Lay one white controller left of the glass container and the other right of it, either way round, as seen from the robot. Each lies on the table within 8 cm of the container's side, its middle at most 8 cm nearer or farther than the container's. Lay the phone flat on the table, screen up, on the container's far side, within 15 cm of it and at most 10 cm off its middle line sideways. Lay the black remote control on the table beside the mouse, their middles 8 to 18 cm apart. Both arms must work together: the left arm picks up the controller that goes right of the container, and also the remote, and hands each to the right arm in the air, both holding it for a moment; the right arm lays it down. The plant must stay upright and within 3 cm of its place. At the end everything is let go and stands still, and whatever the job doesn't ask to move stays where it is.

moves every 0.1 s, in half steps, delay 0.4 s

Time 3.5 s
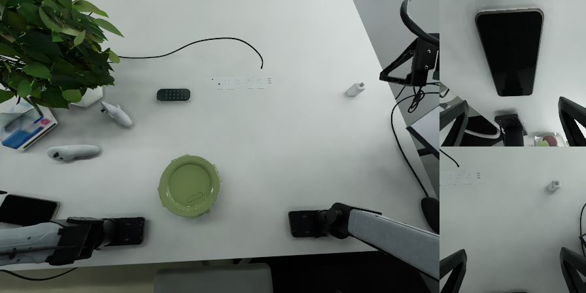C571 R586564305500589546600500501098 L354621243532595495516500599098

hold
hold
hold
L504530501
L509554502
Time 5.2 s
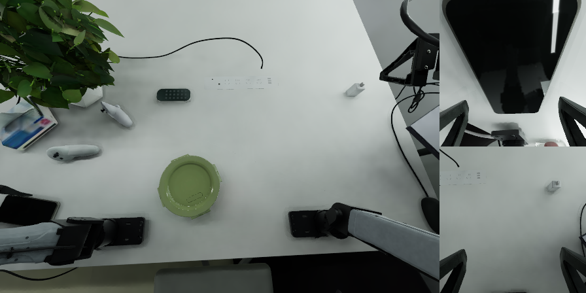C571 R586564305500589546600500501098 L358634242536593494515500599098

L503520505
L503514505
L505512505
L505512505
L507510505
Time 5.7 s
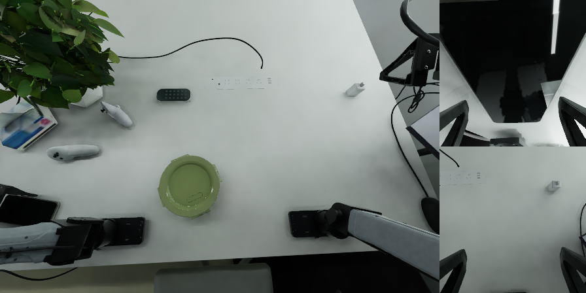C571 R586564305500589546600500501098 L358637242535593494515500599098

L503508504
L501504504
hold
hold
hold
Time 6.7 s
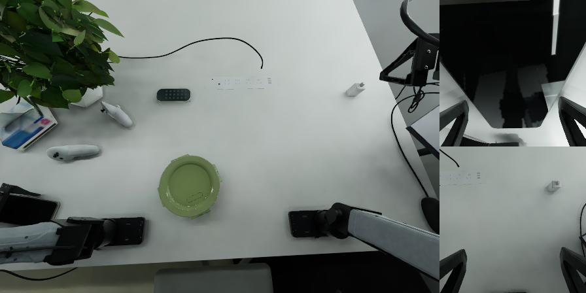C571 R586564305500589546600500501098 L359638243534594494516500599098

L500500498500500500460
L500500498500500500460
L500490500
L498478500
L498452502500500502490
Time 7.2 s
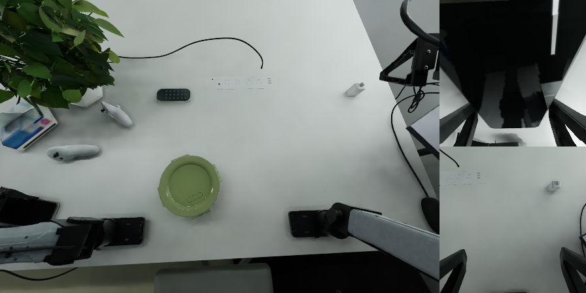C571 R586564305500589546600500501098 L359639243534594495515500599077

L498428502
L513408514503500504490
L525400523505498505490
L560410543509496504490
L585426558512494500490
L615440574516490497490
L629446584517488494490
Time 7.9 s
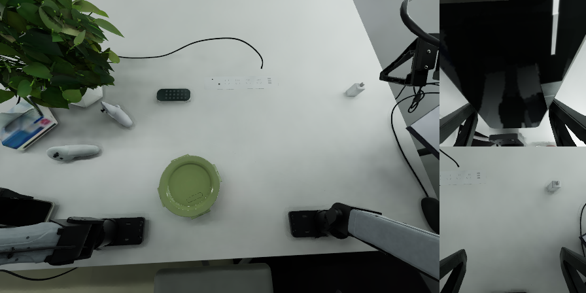C571 R586564305500589546600500501098 L359633243533594495516500599078

L633450589519484494490
L629450592521480494490
L624454587519478492490
L617456582518478490490
L610458580516476491490
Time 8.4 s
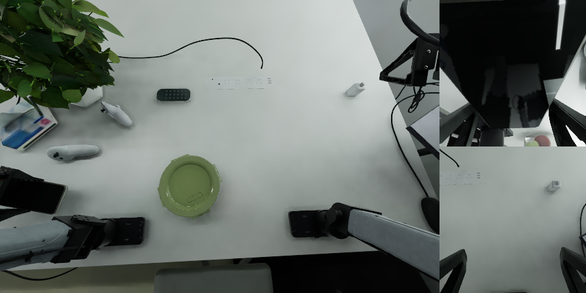C571 R586564305500589546600500501098 L376622256530595501518494598078

L606460580516476491490
L601462584517476492490
L597462584519474492490
L593462585519474492490
L593462587519474494490
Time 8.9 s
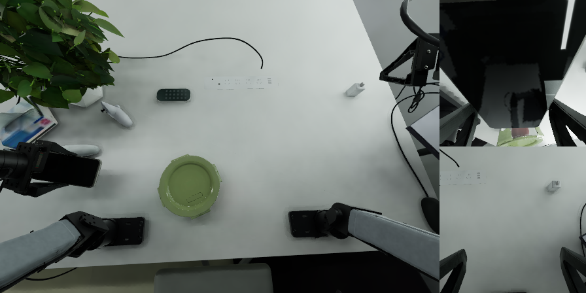C571 R586564305500589546600500501098 L401616272531594510515485598078

L596462589519476494490
L594462591519476494490
L597476584514482497490
L600490580506488499490
L611510573498496498490
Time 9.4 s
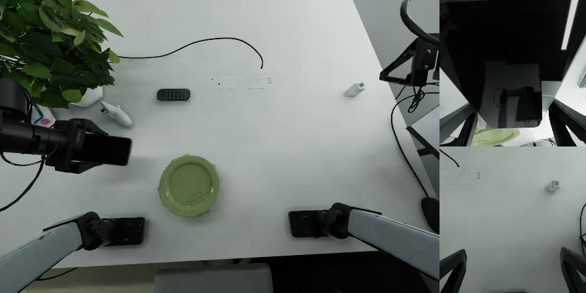C571 R586564305500589546600500501098 L422612285533593516510480597078

L618524570492500500490
L620524565492502500490
L617522562493504497490
L612518559495504495490
L611518553493506495490
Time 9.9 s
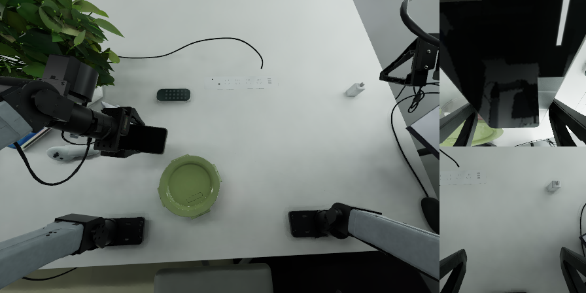C571 R586564305500589546600500501098 L447617293532594508513488598078

L597526545495506495490
L583532538496504493490
L559534527498502492490
L542534526500500492490
L530524527506498491490
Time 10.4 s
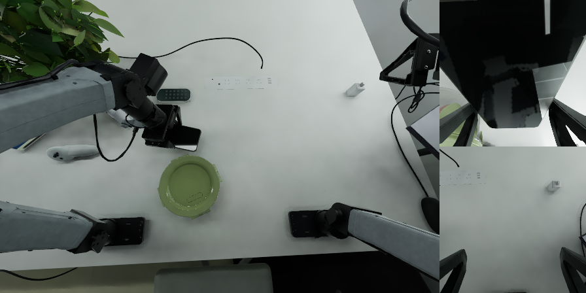C571 R586564305500589546600500501098 L467627299529595494520499598078

L524516528508498490490
L521508524508498490490
L515508515504498491490
L510506510503500493490
L505504505
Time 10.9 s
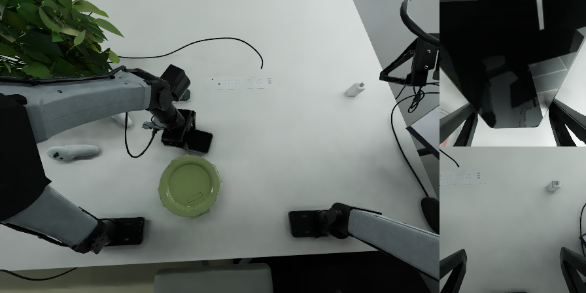C571 R586564305500589546600500501098 L475637301529595489523504597078

L503504504
L503502504
L503502504
hold
hold
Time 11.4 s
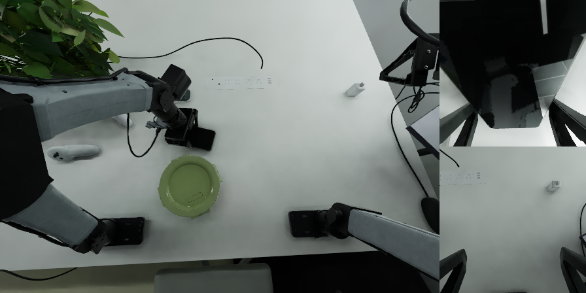C571 R586564305500589546600500501098 L477638303532594492523500597078

hold
hold
hold
hold
L498500502500500502522
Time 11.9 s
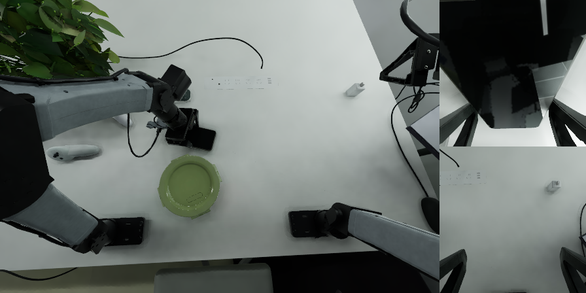C571 R586564305500589546600500501098 L477638303533594492523500597078

L498500502500500502522
L498500502500500502519
L500496502
hold
hold
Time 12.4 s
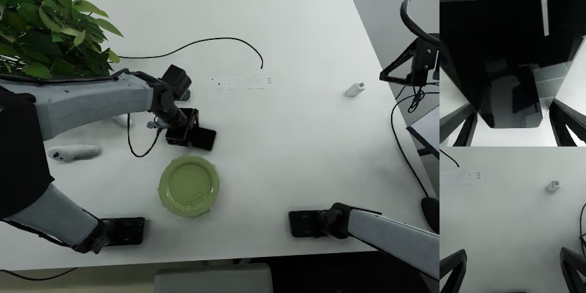C571 R586564305500589546600500501098 L477638303533594492523500597088

L500486502
L500474502
L497454505
L493436506
L481428518502496502500
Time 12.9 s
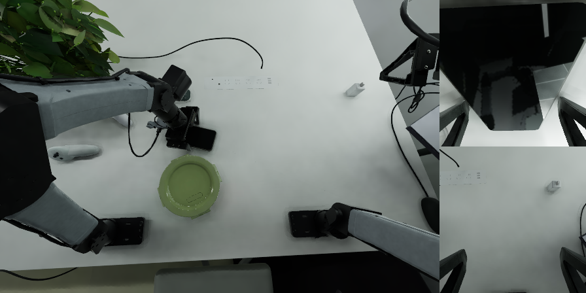C571 R586564305500589546600500501098 L477639303532594492523501597097

L471422530503494504500
L454434556504490509500
L441448571503488514500
L427468584502486518487
L422488585497486523487
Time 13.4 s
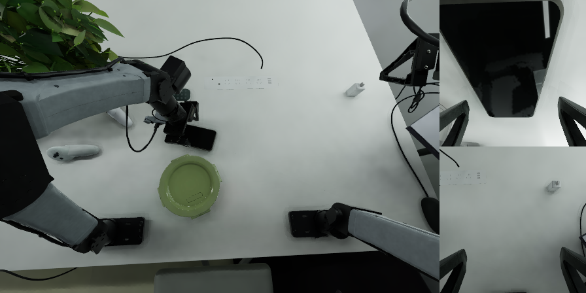C571 R586564305500589546600500501098 L476632306531595491521502598097

L422496579495486524492
L427492574495488524500
L435490562496488521500
L438490556496490519500
L445494542495492517500
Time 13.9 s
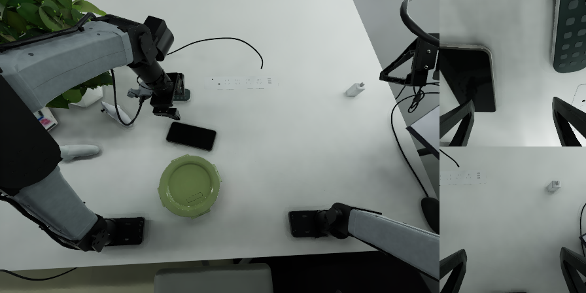C571 R586564305500589546600500501098 L466623325525597499511499599085

L452496534495492515500
L462498522495494513500
L470498514494496511500
L477500507493498507500
L480500502495498505500
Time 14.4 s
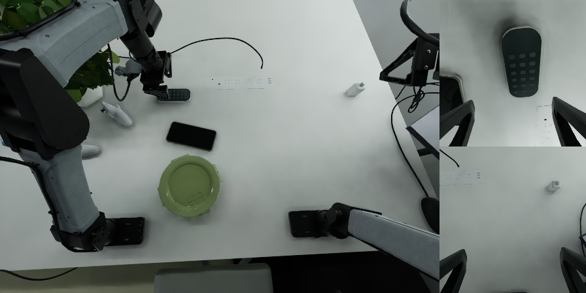C571 R586564305500589546600500501098 L456621341514599502502498600085

L483502497495498505500
L487502495
L491502498
L491504498
L494504499
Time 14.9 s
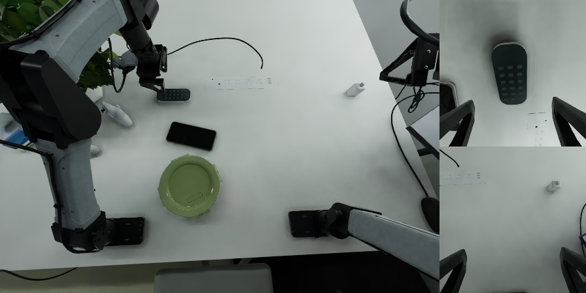C571 R586564305500589546600500501098 L452620345510600501500499600085

L494504499
L496504499
L496504499
hold
hold
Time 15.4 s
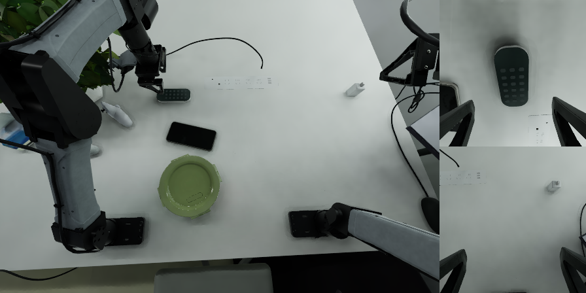C571 R586564305500589546600500501098 L451620345509600500499500600085

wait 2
L500532500
L500554500
L500562502
L505550513507500496500
L506538521511500496500
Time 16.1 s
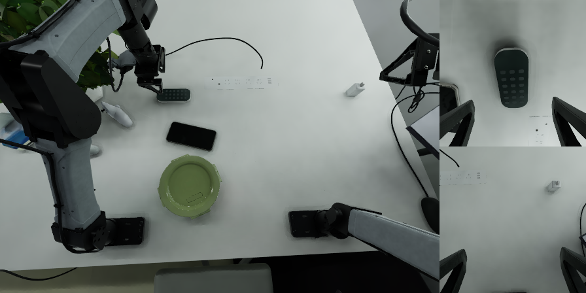C571 R586564305500589546600500501098 L450621344508600499499501600085

L507530523511500496500
L506522521509500496500
L506518519510500498500
L505520513506500499500
L504522509
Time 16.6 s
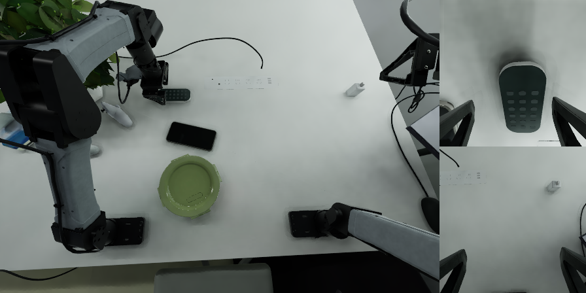C571 R586564305500589546600500501098 L450632342507600495499505600085

L504520509
L504520507
L504518507
L504512509
L504506509
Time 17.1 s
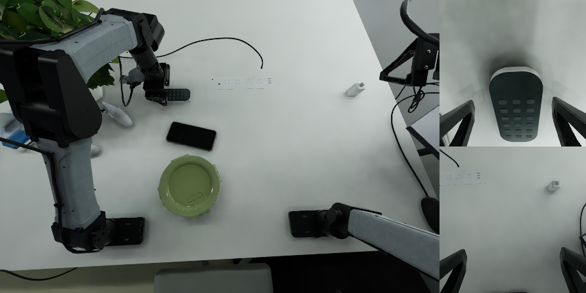C571 R586564305500589546600500501098 L450636343508600498499503600085

L504504507
L504502507
L503502505
L503502504
hold
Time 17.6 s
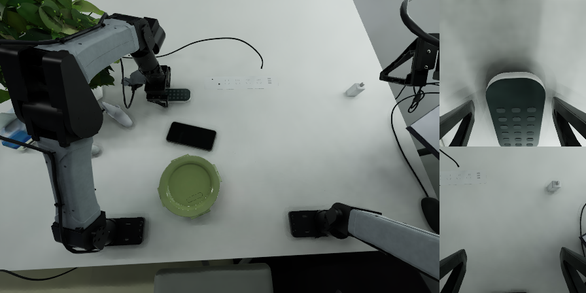C571 R586564305500589546600500501098 L450638343508600498499503600085

hold
hold
hold
hold
hold
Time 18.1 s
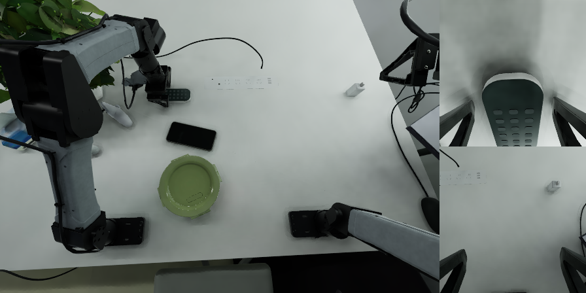C571 R586564305500589546600500501098 L450639344508600499499501600085

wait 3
L500496500502500500460
L500496500502500500460
L502496500500500498460
L502496498500500498460
L502496498500500498460
L502496498500500498460
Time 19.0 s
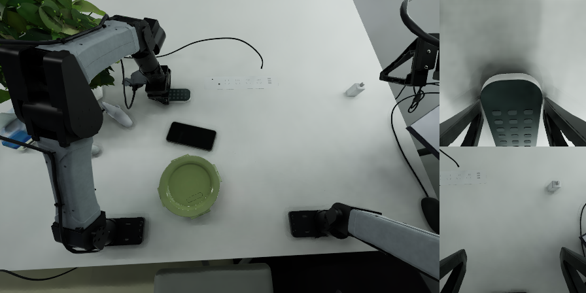C571 R586564305500589546600500501098 L450639345508600500499500600055

R491500496502500500500 L502484498
R484498491506498499500 L500474498
R464504485510498498500 L502448498
R447508478514498499500 L502420498502502500490
R428516478518498498500 L511402496506510499490
R422520479520500498500 L518392488510518498490
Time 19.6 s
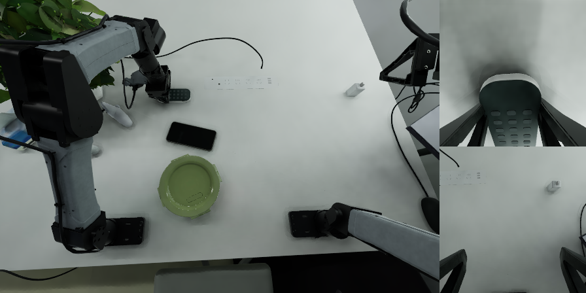C571 R586564305500589546600500502098 L450639344508600499499501600054

R420526486522502498500 L533402471512532498490
R425526491522508500500 L545414458514546497490
R428526496522510500500 L553434448514556497490
R431524500522512500500 L554450444512560498490
R433522499524514499490 L554456452514560497490
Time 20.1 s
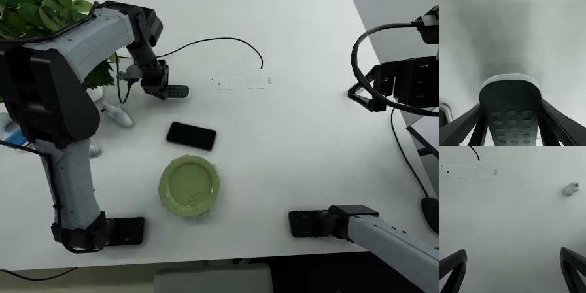C571 R571569299496586551599498511098 L451630342508600498503501600054

R432520498524514499490 L555454458517560494490
R429518494527514501494 L555452460519562494490
R427518494529514500500 L555450460519562492490
R417522492529514502500 L558450462519562492490
R409528492531514502500 L557452460517562492490
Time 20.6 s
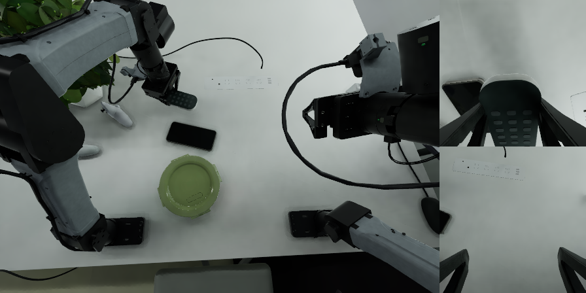C571 R550578293494582558598494519089 L462620328508600498539499592054

R396532489533512501500 L559452457517562492490
R389532488537512503500 L558454455517562492490
R381532486540510504500 L558454455515562493490
R374530485540510506500 L558454455515560493490
R383526485538508508500 L553456459513556493490
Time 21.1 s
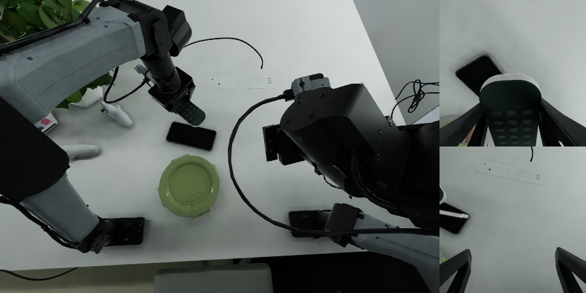C571 R531585288492575565597490523088 L471615318509600500568493573054

R387516488537506511500 L547460458511552494490
R405496495534506516500 L536464466509544494490
R418488496531506514500 L529468472507536494490
R443484501527506511500 L523474481507526494490
R460484502522506508500 L516476489507520494490
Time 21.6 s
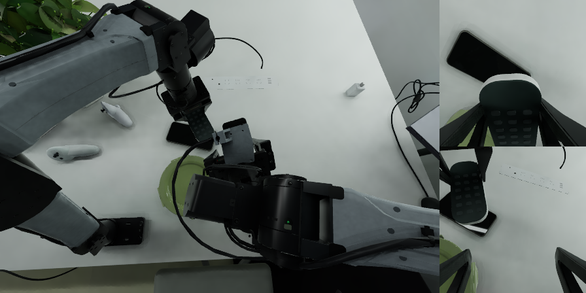C571 R506598280493565576595481525088 L482609308512599502590488542054

R481480506518506507500 L511476494507512494490
R491478506513504505500 L508478498505508495490
R497478505513504503500 L506478501505506495490
R499480504511504502500 L507480503505504495490
R499482504511504502500 L509480504505504495490
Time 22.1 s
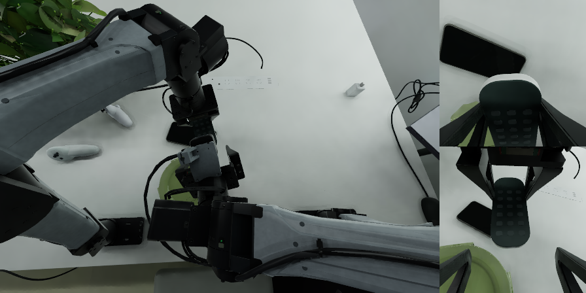C571 R492601278491556582596482523088 L487607303512599501596488524054

R499482504510502500500 L509480504505502495490
R500486502508502500500 L509480504505502495490
R502492502 L507480505505502495490
L507484505505502495490
L505488505
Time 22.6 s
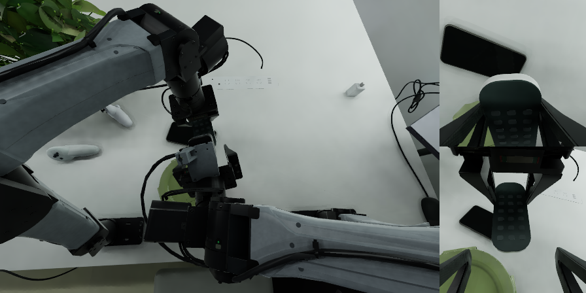C571 R491600279490553584596484521088 L486607302512599501597488523054

L505496503
L503500504
hold
hold
hold
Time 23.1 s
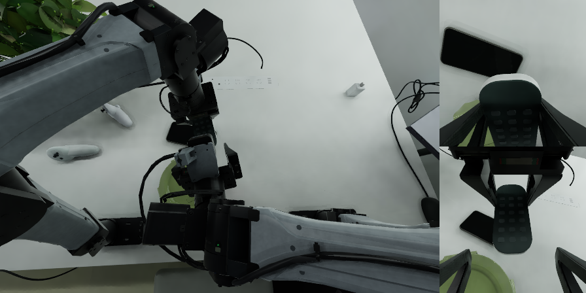C571 R491598279490550586597484520088 L487604303514599504597485521054

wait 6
R496512521
R495522538
R493528546
R497534546
R493532536
R491528526495494497500
R492524522496496499500
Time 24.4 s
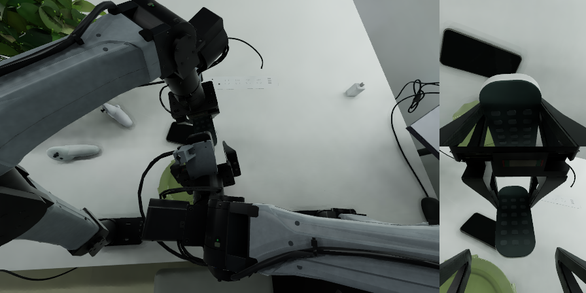C571 R490599282491550586597485519088 L487604303514599504597485521054

R496524519
R498526519
R500526518
R500526520
R501522514
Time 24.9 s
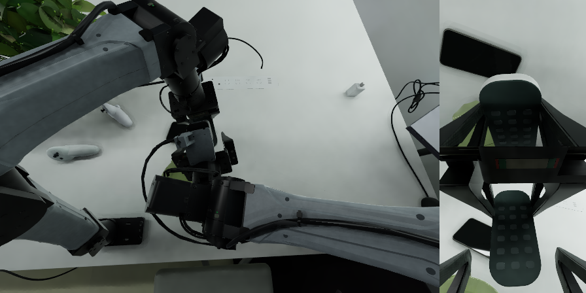C571 R489602288491549587597484519088 L487604303515599504597485521054

R502520510
R501516504
R503516504
R503518504
R503518504
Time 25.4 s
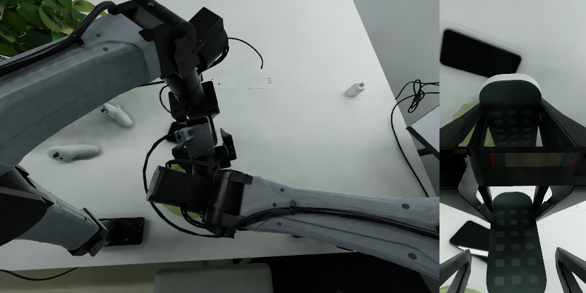C571 R489603291491549587597484519088 L487604303515599504597485521054

R503514504
R500508502
hold
hold
hold
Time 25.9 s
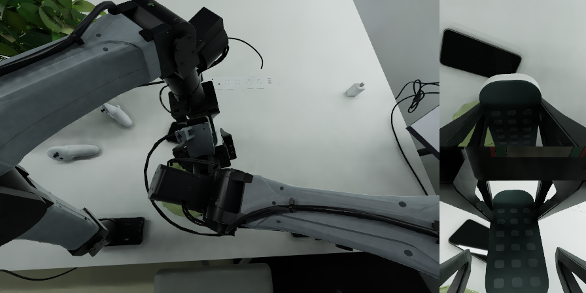C571 R489605292491550586597484520088 L487604303515599504597485521054

hold
hold
R502500500502500500460
R502500500502500500460
R502500500500500500460
R498496498500500500460
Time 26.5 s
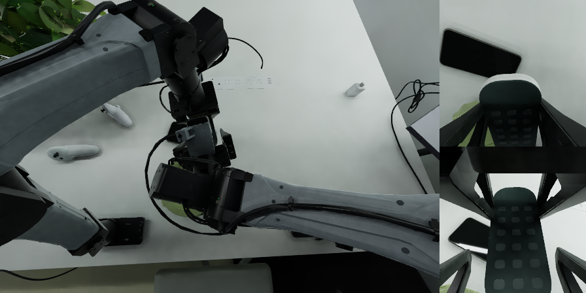C571 R489605292490551585596484521088 L487604303515599504597485521054

R498496498500500500460
R498498498500500500460
hold
hold
hold
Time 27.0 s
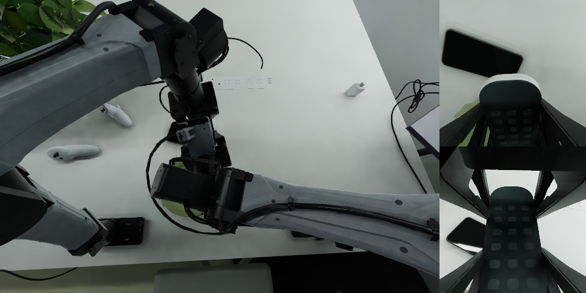C571 R489606292491551586596483520055 L487604303514599504597486520054

hold
hold
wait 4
R498498502
R498498502
R498498500
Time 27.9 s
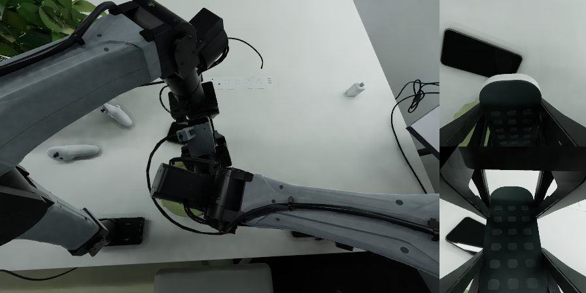C571 R490606292491551585596483520055 L487604303514599504597485520054

R496498501
R496498501 L500502500500498500527
L500500500500498500527
L500500500500498500523
R500494500 L494502499
R500494500 L494502499
R500494500 L494502499
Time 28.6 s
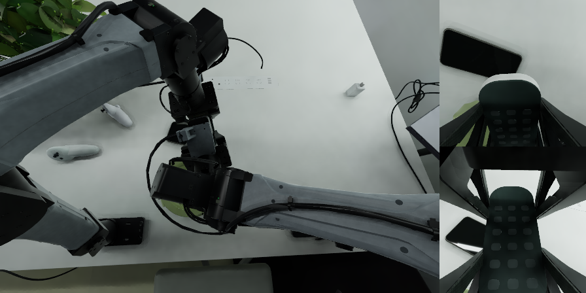C571 R489606292491551585596482520055 L488604303516599503596484521079

R504494489 L494498501
R506494480 L494494501
R521496461 L494488499
R533498442498502500490 L492482500
R565496446497508495490 L490472500
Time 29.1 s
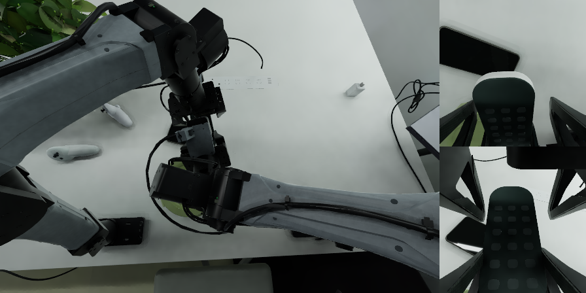C571 R489606292491551585596482520055 L488604303516599503596484522079

R594496462493514487490 L490460500
R638500484489522476490 L488452500
R668504494485524466490 L483452497503498504500
R691510498479526459490 L474456495503494505500
R702516500476528454490 L468460494503492505500
